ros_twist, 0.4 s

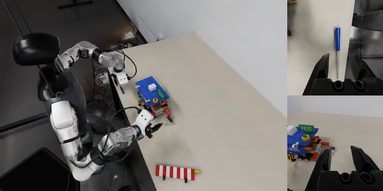R 327 -216 160, 93 23 -29, 24 -97 1, 35. L 279 160 44, -1 1 -100, -100 1 1, 36. Camera 117 -545 792, 26 58 -77, 92 -40 0

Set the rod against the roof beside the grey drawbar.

right_twist: {linear: {x: 0.000, y: 0.000, z: 0.000}, angular: {x: 0.00, y: 0.00, z: 0.00}}
right_gripper: {position: 0.036}
left_twist: {linear: {x: 0.000, y: 0.010, z: -0.043}, angular: {x: -0.04, y: 0.00, z: -0.01}}
left_gripper: {position: 0.036}
